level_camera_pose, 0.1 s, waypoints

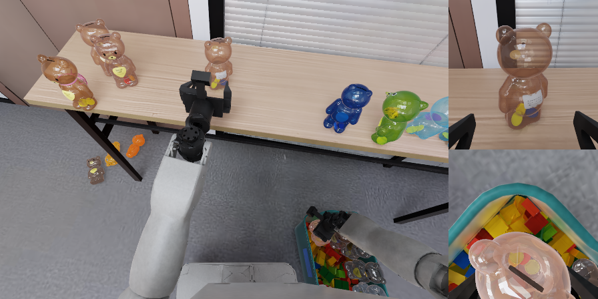R 452 1089 174, -7 99 7, 67 0 74, 72. L -36 462 461, 18 8 98, 98 0 -18, 89. Base. Camera 1321, 0 88 48, 100 0 0
R613772293493599507567500574072 L491615365518508598598500482089 B500500500

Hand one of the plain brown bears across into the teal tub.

R612773294492599507567500575062 L491615365518508598598500482090
